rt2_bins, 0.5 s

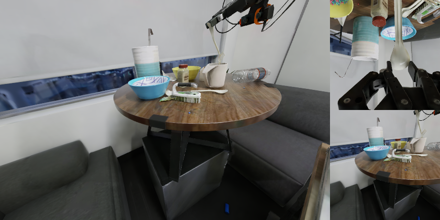R 513 40 250, 42 75 -50, -88 48 -1, 36. Camera 184 489 168, 74 -47 -47, -57 -82 -7

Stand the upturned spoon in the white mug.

0 125 124 94 128 128 128 253
